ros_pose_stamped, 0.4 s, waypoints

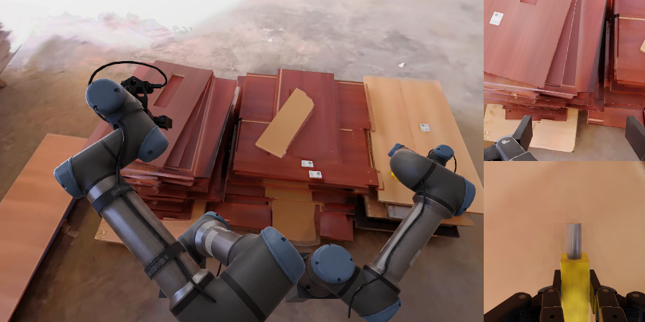R 507 -876 -22, 0 0 -100, -72 70 0, 25. L 376 320 610, 46 0 -89, -1 -100 -1, 87. Camera -182 28 1285, 54 0 -84, 1 -100 0
right_pose: {position: {x: 0.5069, y: -0.8763, z: -0.0225}, orientation: {x: 0.390, y: -0.921, z: 0.001, w: 0.002}}
right_gripper: {position: 0.0251}
left_pose: {position: {x: 0.3759, y: 0.3199, z: 0.6097}, orientation: {x: -0.971, y: 0.004, z: -0.237, w: 0.003}}
left_gripper: {position: 0.0869}

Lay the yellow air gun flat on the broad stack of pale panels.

right_pose: {position: {x: 0.5070, y: -0.8763, z: -0.0225}, orientation: {x: 0.390, y: -0.921, z: 0.001, w: 0.001}}
right_gripper: {position: 0.0483}
left_gripper: {position: 0.0876}
